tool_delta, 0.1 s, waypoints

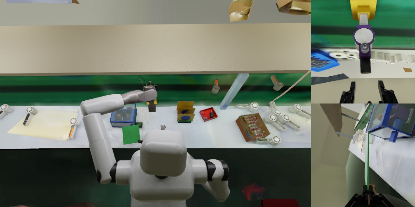R -110 1125 386, -96 13 27, 20 94 27, 3. L -37 986 740, -4 70 71, -100 2 -8, 46. Camera 1234, 0 85 52, 100 0 0

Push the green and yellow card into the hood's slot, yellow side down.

R496500525504501512497 L500500500500500500501
